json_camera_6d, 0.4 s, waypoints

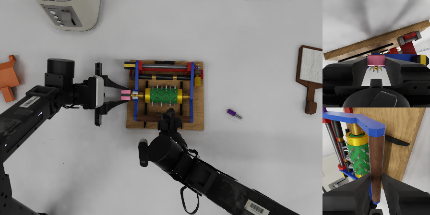R 7 32 713, -23 -57 79, -2 81 58, 19. L -107 -37 743, 87 -1 50, 3 -100 -8, 30. Camera 759, 0 -24 -97
{"right": {"position": [0.007, 0.032, 0.713], "rotation": [0.972, -0.121, 0.200, -0.018, 0.814, 0.580], "gripper": 0.019}, "left": {"position": [-0.107, -0.037, 0.743], "rotation": [-0.495, -0.085, 0.865, 0.029, -0.996, -0.081], "gripper": 0.030}}

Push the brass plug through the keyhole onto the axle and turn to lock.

{"right": {"position": [0.005, 0.032, 0.712], "rotation": [0.969, -0.127, 0.210, -0.019, 0.815, 0.579], "gripper": 0.000}, "left": {"position": [-0.102, -0.036, 0.742], "rotation": [-0.487, -0.086, 0.869, 0.033, -0.996, -0.080], "gripper": 0.000}}
